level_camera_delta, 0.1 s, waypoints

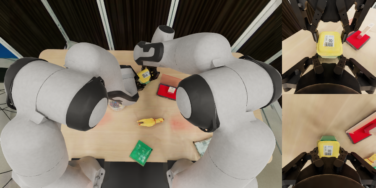R 43 839 455, -21 97 -15, 56 0 -83, 72. L 7 875 432, 59 71 39, 55 -1 -83, 63. Camera 898, 1 93 37, 100 -1 0

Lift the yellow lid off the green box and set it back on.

R501464500499501500488 L500500500500500500487
